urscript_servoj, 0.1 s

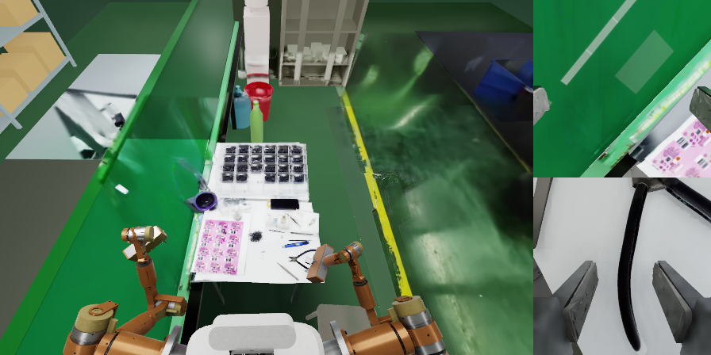R joints 108 -86 -90 -113 34 108 -34, 348 -238 26, 19 33 -92, 90 -44 3, 32. L joints 52 104 -105 -117 15 135 -38, 419 466 120, 24 1 -97, 65 -75 15, 84. Camera -77 -18 1234, 63 -2 -78, -3 -100 1
servoj([1.8813, -1.4937, -1.5624, -1.9789, 0.5976, 1.8805, -0.5890]) # right
rq_move(157) # right
servoj([0.9136, 1.8163, -1.8274, -2.0431, 0.2573, 2.3631, -0.6609]) # left
rq_move(1) # left

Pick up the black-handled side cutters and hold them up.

servoj([1.8743, -1.4934, -1.5702, -1.9670, 0.5932, 1.8700, -0.5951]) # right
rq_move(161) # right
